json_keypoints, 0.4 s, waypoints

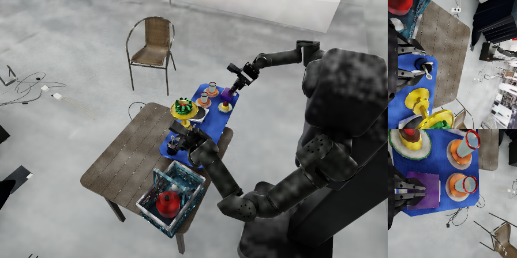R 482 -469 180, 50 -4 -87, -6 -100 1, 8. L 594 134 271, 71 -14 -70, 2 -98 21, 39. Camera 228 750 1192, 26 -60 -75, -92 -39 0
{"right": {"points": [422.4, -464.5, 284.5, 483.0, -454.6, 180.4, 481.2, -482.9, 180.5]}, "left": {"points": [509.6, 151.2, 354.4, 594.7, 105.7, 277.3, 593.7, 163.3, 264.7]}}

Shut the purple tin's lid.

{"right": {"points": [419.5, -463.8, 294.1, 479.9, -454.2, 189.9, 478.2, -481.7, 190.0]}, "left": {"points": [514.8, 149.0, 350.5, 599.9, 103.9, 273.4, 599.0, 160.5, 261.0]}}
